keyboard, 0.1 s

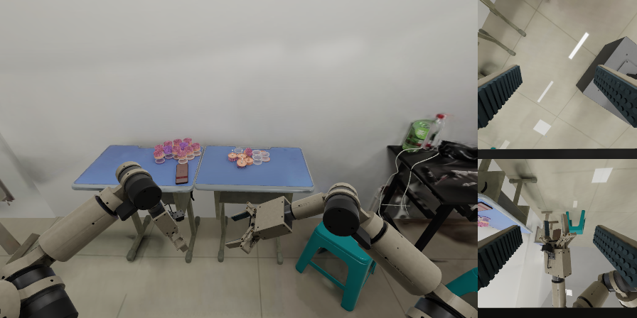R -25 520 409, -78 60 19, -15 11 -98, 76. L -188 622 456, 20 97 14, 56 0 -83, 76. Base. Head 0 34. Camera 741, 0 56 83, 100 0 0

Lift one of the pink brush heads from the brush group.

B 5 1 0.0
